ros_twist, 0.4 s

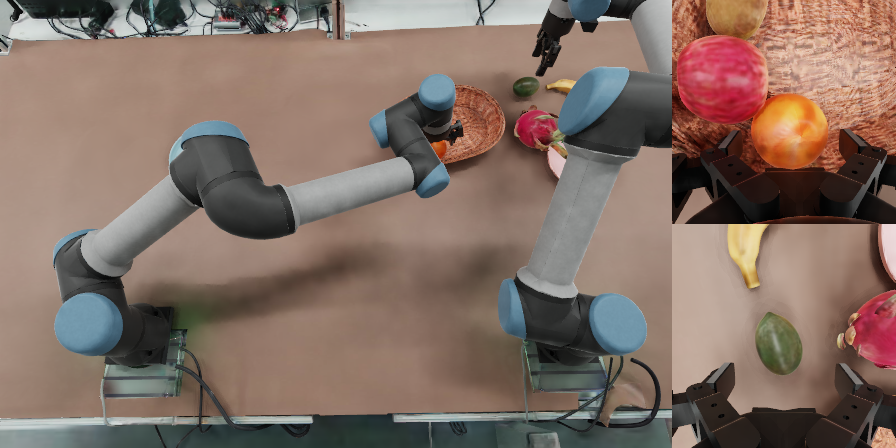R 749 -554 120, -21 3 -98, -97 15 21, 85. L 503 -243 78, 13 -18 -97, 19 -96 21, 85. Camera -101 4 1053, 36 3 -93, 0 -100 -3

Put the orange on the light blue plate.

right_twist: {linear: {x: 0.000, y: 0.000, z: 0.000}, angular: {x: 0.00, y: 0.00, z: 0.00}}
right_gripper: {position: 0.085}
left_twist: {linear: {x: 0.002, y: -0.002, z: -0.016}, angular: {x: 0.00, y: 0.00, z: 0.00}}
left_gripper: {position: 0.085}
